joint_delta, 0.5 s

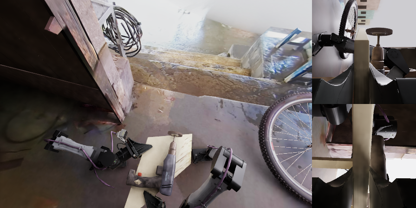R joints 139 107 62 41 79 -86, -175 73 232, 51 86 -1, -1 2 100, 20. L joints -110 22 10 12 -51 -90, 23 53 234, 52 -85 1, 0 1 100, 20. Camera -126 15 929, 48 -1 -88, -6 -100 -2

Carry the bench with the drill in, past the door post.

R507516492569506455560 L488493510474478493560
